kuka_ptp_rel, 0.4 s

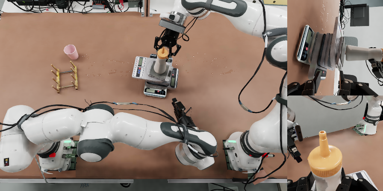R joints -7 54 56 -76 11 87 -112, 414 -63 267, -77 36 -53, 42 91 0, 50. L joints -82 67 -25 -59 87 68 138, 214 -136 148, 92 33 -20, 19 6 98, 39. Camera -90 33 1036, 36 0 -93, 0 -100 0

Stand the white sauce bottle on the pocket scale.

R: PTP_REL {A1 0.11, A2 0.30, A3 -0.39, A4 -0.56, A5 -0.17, A6 0.72, A7 -0.53}
R: GRIP(17.9)
L: GRIP(39.7)
